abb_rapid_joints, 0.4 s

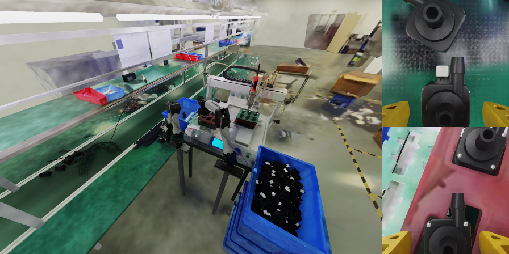R joints 53 126 119 -56 17 29, 356 166 305, 49 17 -85, 35 -94 1, 53. L joints 58 96 17 10 -10 -24, 104 451 83, 5 40 -92, 99 -12 0, 57. Camera -639 -262 1052, 66 38 -64, 50 -87 0
T_ROB_R: MoveAbsJ [53.1,126.1,118.6,-56.0,17.2,28.6], vmax, fine, tool0;
T_ROB_R: g_MoveTo 53.0;
T_ROB_L: MoveAbsJ [57.8,96.1,17.3,10.0,-9.6,-23.8], vmax, fine, tool0;
T_ROB_L: g_MoveTo 56.9;

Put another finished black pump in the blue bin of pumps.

T_ROB_R: MoveAbsJ [53.2,124.1,113.0,-52.1,17.3,28.6], vmax, fine, tool0;
T_ROB_R: g_MoveTo 51.7;
T_ROB_L: MoveAbsJ [57.7,102.0,16.7,16.1,-9.4,-23.7], vmax, fine, tool0;
T_ROB_L: g_MoveTo 57.5;
